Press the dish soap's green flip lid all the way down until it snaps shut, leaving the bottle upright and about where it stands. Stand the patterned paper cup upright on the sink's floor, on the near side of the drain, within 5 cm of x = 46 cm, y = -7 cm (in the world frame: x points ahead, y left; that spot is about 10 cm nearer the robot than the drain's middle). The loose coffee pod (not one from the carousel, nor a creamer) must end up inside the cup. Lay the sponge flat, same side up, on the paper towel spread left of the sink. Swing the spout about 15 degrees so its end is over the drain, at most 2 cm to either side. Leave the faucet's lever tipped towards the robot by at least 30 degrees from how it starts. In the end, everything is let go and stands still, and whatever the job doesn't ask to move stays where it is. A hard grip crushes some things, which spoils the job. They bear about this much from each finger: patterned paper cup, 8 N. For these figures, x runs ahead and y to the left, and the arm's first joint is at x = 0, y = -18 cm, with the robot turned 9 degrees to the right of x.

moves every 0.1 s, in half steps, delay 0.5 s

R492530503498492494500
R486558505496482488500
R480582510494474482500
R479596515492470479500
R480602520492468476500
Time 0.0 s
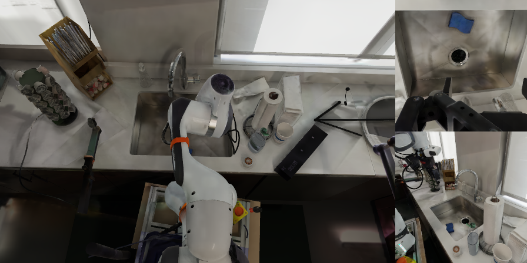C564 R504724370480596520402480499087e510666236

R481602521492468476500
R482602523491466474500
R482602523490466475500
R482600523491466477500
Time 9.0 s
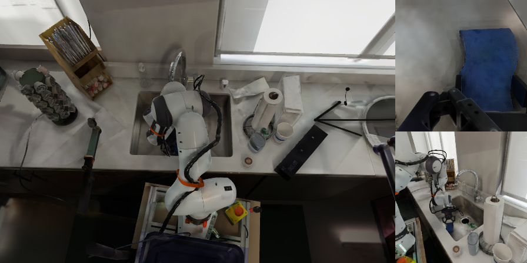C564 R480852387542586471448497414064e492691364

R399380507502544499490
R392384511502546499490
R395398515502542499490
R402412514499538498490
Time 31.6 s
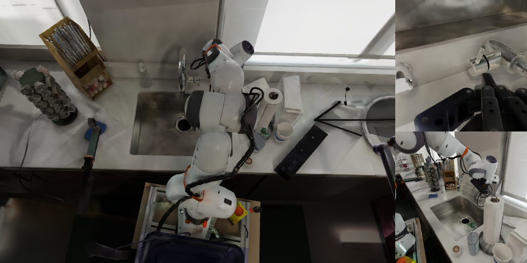C564 R524771458460588524410457507000e523661339

R549462380493494490500
R546462380493494490500
R546462380493496490500
R546464383493496490500
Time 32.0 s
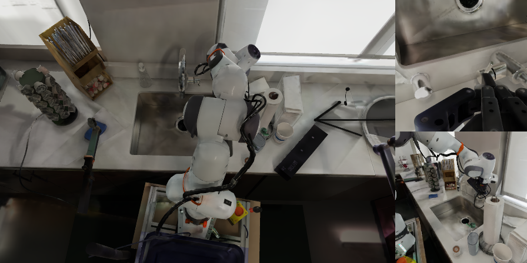C564 R531767446463590522408461507000e522654330

R546464383496496491500
R546464383496496491500
R546464383494496492500
R545464381494496492500
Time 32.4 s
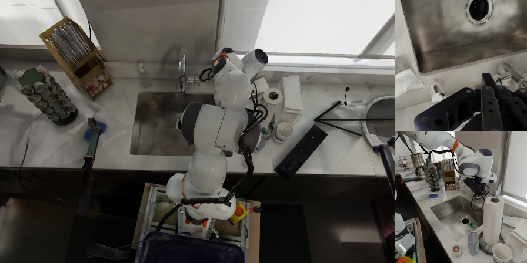C564 R538763433467592521407465506000e520650320

R544464384494496492500
R543464385494496492500
R544466387494496492500
R544466387495496494500
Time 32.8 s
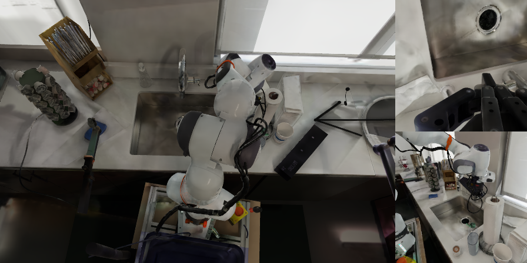C564 R546758421470593521405469505000e518646310

R545468388495496494500
R549472390495496494500
R554476394496496491500
R556480397496496491500
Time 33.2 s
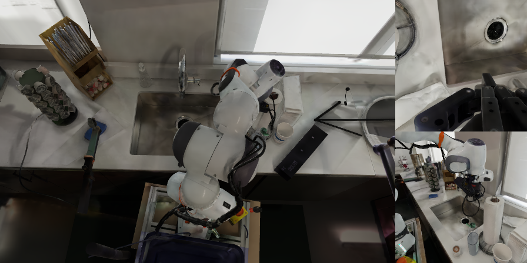C564 R554753408474595520404473505000e515645300

R561486404489496485500
R566490407482494479500
R562494415478494476500
R545496436482496481500
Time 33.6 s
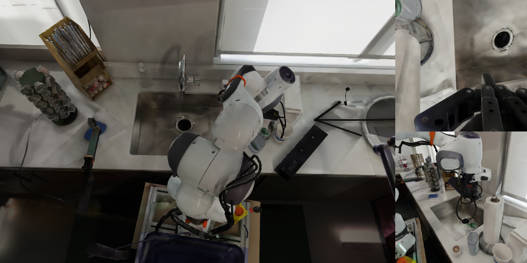C564 R562749396478595520403476503000e513644291

R539500445483498483500
R536502451482500486500
R536502454482502486500
R533502461485502486500
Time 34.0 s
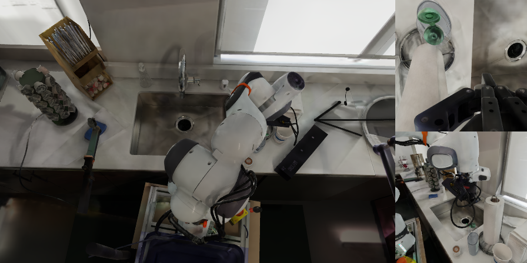C564 R573747385487598515401486501000e511644287

R530502466486502488500
R526502471487504489500
R526502474489504491500
R524502475490504490500
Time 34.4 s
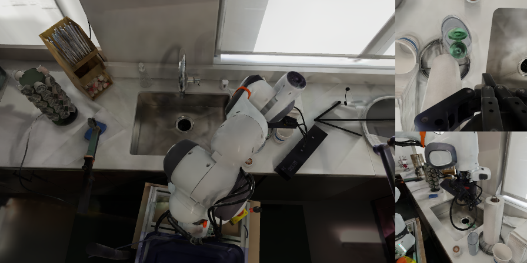C564 R579747380494599509400494499000e510644286

R525502477490504490500
R522502479491504491500
R520502483493504493500
R517502485493506493500
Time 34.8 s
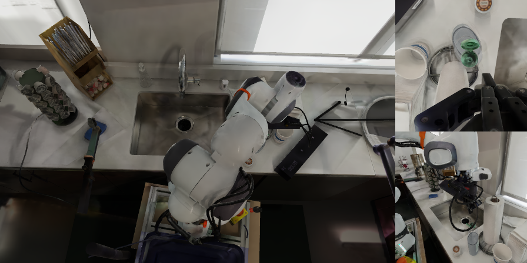C564 R582747377498600505400498498000e510644286

R515502487494506495500
R513502488494506495500
R513502491494506495500
R513502491494506495500
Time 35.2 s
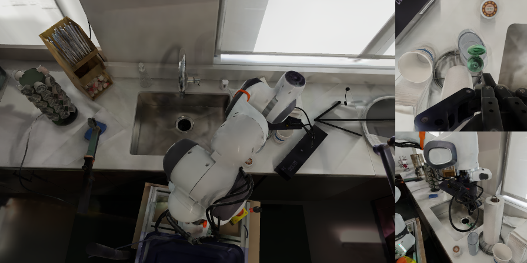C564 R584747376501600503400501497000e509644286

R511502492495506496500
R510502493496504498500
R506502495
R505500496
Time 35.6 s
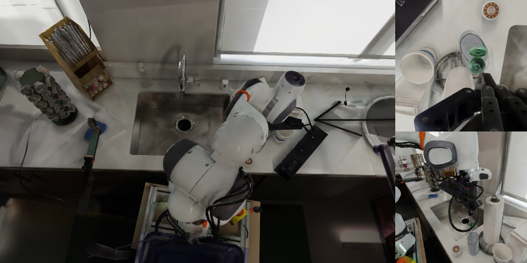C564 R584747375501600503400502498000e509644286

hold
hold
hold
hold
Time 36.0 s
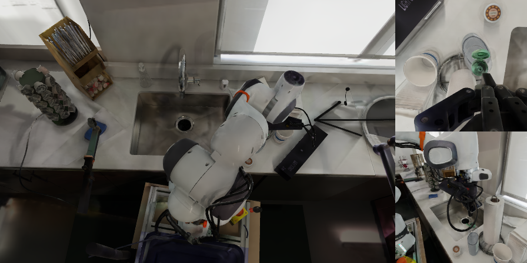C564 R585748374503600501400503500000e509644286

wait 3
R499502468500494500500
R503504439498490501500
R502506422500488500500
R500510404501488502500
R494512396503490500500
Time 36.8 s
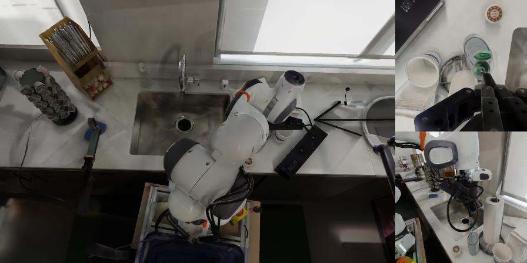C564 R586748374504600501400504500000e510644287

R485510415504492499500
R480530455504494499500
R476548495504494499500
R481576508504494499500
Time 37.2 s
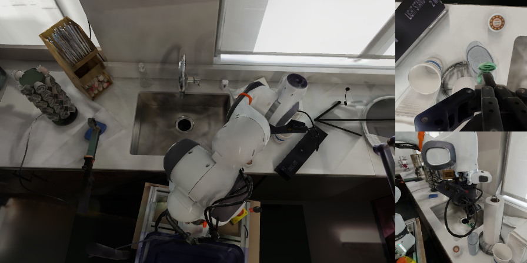C564 R589749367503600498400503497000e509644284

R487594509506494498500
R490578517504496499500
R490552524
R491514539504496499500
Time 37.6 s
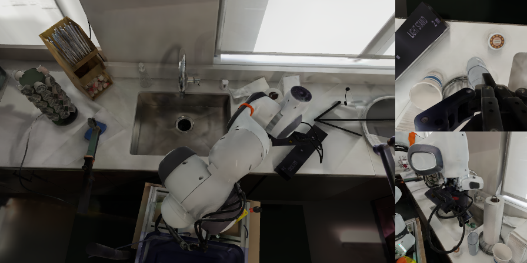C564 R588751358503600498400503497000e506645281

R490484551506498498500
R491466563506500498500
R489458570
R487470571
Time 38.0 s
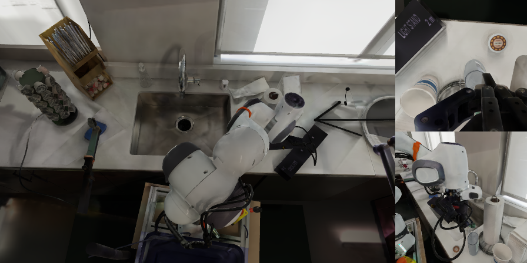C564 R587762359503600498400503495000e509644283

R484484571
R485498568
R485506561502502506500
R487508547502502506500
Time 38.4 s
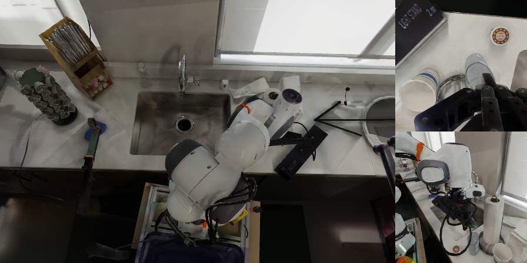C564 R588758365505600499400505494000e510644286

R490508527502502506500
R491508511
R489508505
R488508504
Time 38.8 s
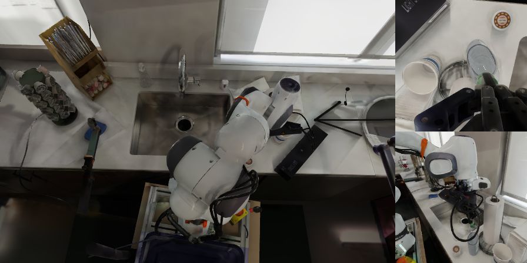C564 R587756374506600499400506494000e512644289

R487512502
R487516502
R487518502505502504500
R487520502505502504500
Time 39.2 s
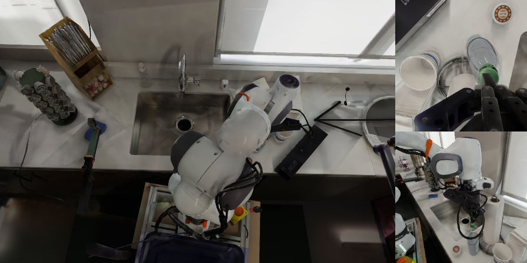C564 R587757376505600499400505494000e514644292

R486524501507502503500
R487524502507502503500
R487520502507502503500
R488514504508502501500
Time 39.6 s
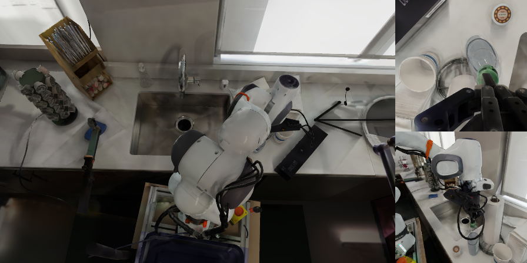C564 R587758376505600498400504494000e514644293

R489510505508502501500
R489508505508502501500
R489508505508502501500
R490506503506500501500
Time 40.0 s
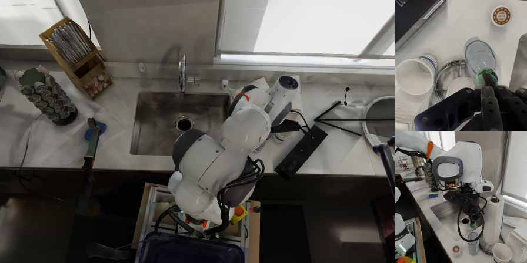C564 R586760375504600497400504494000e515644293

R489506498
R488506497
R489506498
R492506499
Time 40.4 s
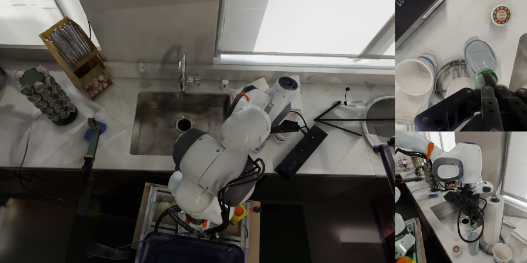C564 R586761376504600498400504494000e515644293

R494506499
R497506500
R500506500
R500506500
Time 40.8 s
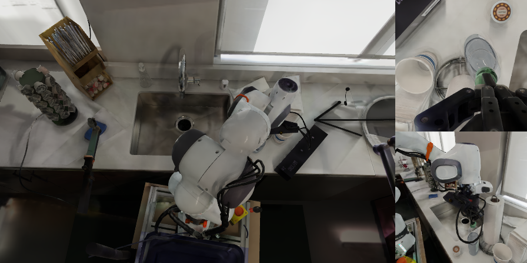C564 R586761376504600500400504495000e514644293

R500506500
R500506500
R500506500
R500506500
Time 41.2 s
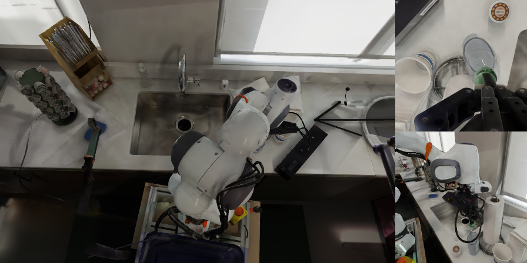C564 R585761376504600501400504494000e514644292

R500506500
R500506500
R500506500
R496464498509510509540
R492422496521522515540
R477424472527528520540
R462434448527528520540
R448466429527528520540
R438496421528528519540
R446518426521534515534
R459530433512540506524
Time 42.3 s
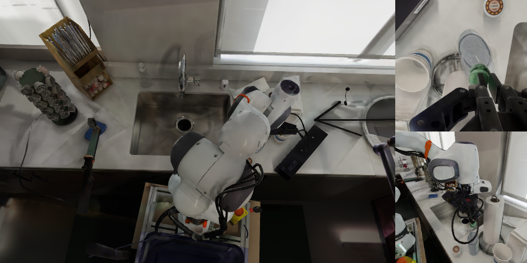C564 R584757377498600508400498503021e512644288

R476538446502548499515
R486542456492554496506
R494548465488556494500
R502554469483558493500
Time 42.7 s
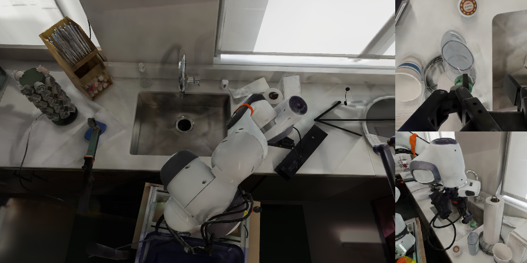C564 R576757367489597521403485518059e506646276

R512564472481558491500
R519574472480558492500
R525578477478554494500
R529574482478550494500
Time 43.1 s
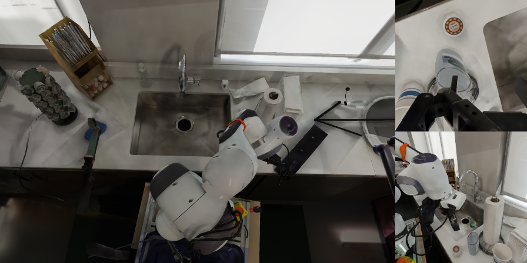C564 R570766360492597523410483540074e501647271

R531560488481540494500
R530550493484534495500
R529540496485528496500
R528532497488524497500
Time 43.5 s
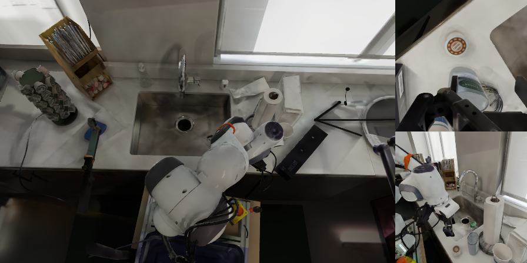C564 R569776356500598518425488565074e500646277

R526524501490520497500
R527518503490516497500
R526516506492514496500
R526514506492512496500
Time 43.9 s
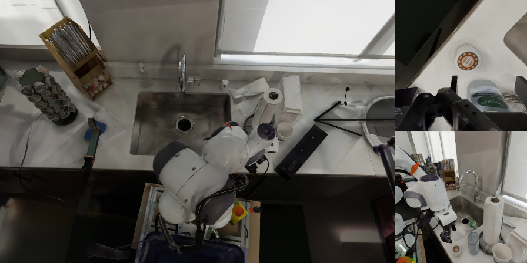C564 R569785353503599511438494579074e504645286

R526512508492512496500
R526512508493512497500
R524506510493508497500
R525502511496504498500
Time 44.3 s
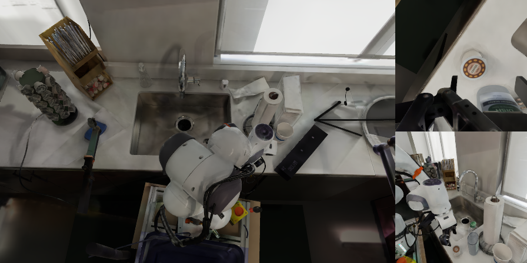C564 R570789352504600507446496584074e507644291

R527498513
R526496516
R525494514
R525494514
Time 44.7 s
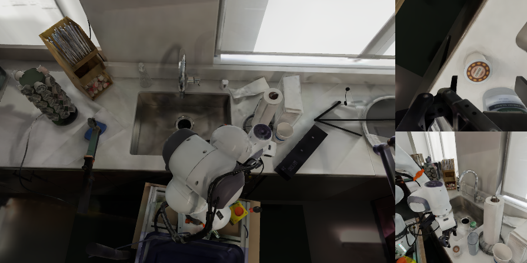C564 R570792351505600505450498587074e508644293

R521496512
R515498507
R507500503
hold
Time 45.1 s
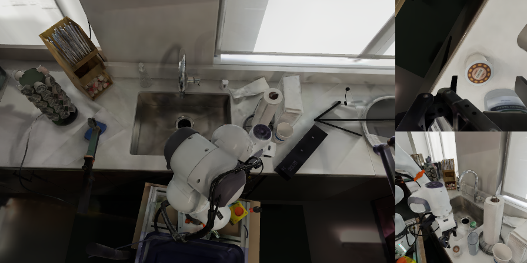C564 R570792351505600505451498587074e509644294

R496500498
R495498496
R496496498
R496496498
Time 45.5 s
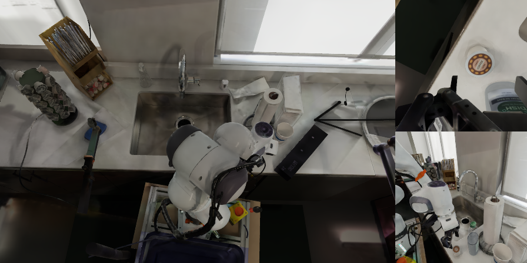C564 R573792353506600504451499587074e510644296

R499496498
R499496498
R499496498
R499496498
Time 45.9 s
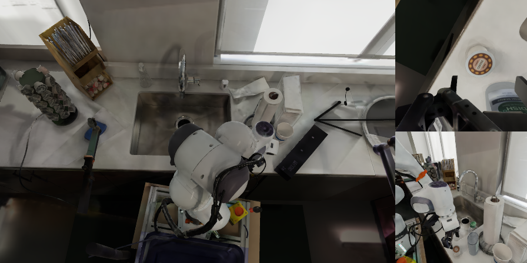C564 R573792353506600504451500587074e511644296

R499496498
hold
hold
hold
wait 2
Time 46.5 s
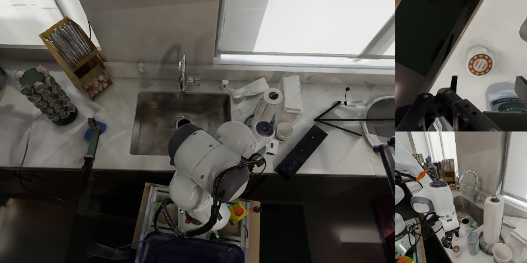C564 R573792353506600503451500587074e511644296

R496502498
R499528498
R500548500
R502562503
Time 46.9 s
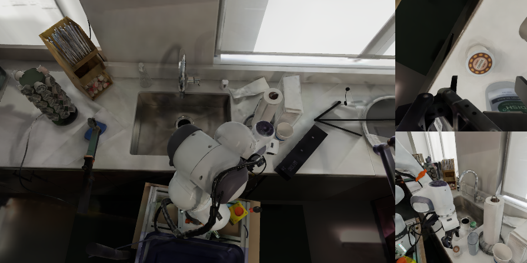C564 R573791353506600503451500587074e511644296

R506568505
R507566507
R509554509
R510544510
R512536513
R513532515
